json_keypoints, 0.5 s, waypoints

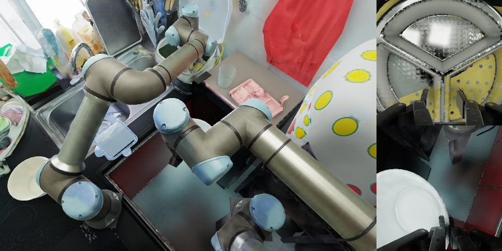R 161 -22 281, 11 -7 -99, -91 39 -13, 6. L 796 -20 78, 3 -3 -100, 57 82 -1, 43. Camera -107 -45 970, 48 2 -88, 6 -100 1
{"right": {"points": [148.0, -13.9, 400.1, 173.4, -27.2, 282.9, 149.6, -17.1, 279.5]}, "left": {"points": [792.6, -16.6, 198.1, 814.3, 5.7, 78.0, 778.1, -46.1, 78.5]}}

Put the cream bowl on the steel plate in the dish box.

{"right": {"points": [147.9, -14.0, 400.3, 170.6, -26.0, 282.6, 152.4, -18.2, 280.0]}, "left": {"points": [730.1, 107.5, 314.7, 738.6, 124.3, 192.0, 713.2, 66.4, 198.8]}}
